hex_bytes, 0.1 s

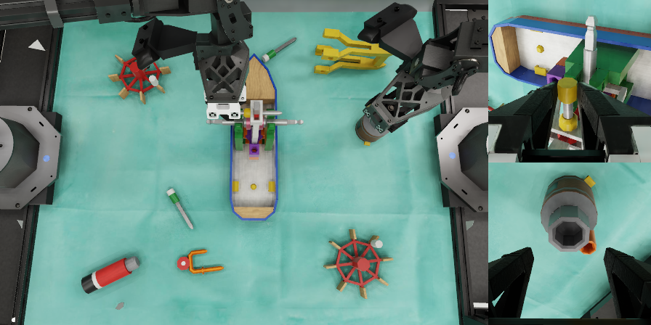R 254 567 199, 0 100 -1, 82 1 57, 53. L -30 540 192, -1 92 -40, 0 40 92, 15. Camera 687, -1 98 19, 100 1 0

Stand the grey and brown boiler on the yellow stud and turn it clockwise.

800803874802805815290807803806800800800A16
